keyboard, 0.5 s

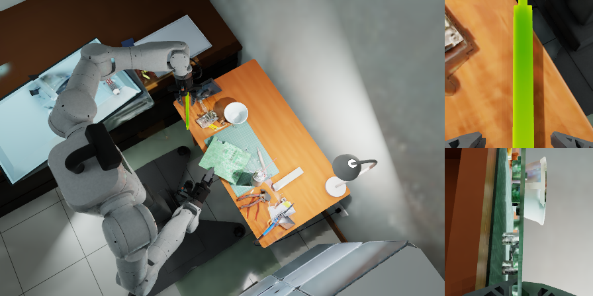R -35 1372 329, 47 3 88, 2 -100 2, 3. L -163 1352 635, 2 91 -41, -100 1 -4, 35. Camera 1393, 0 95 30, 100 0 0

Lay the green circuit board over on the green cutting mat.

R> d1 w1 z15 L> a1 x1
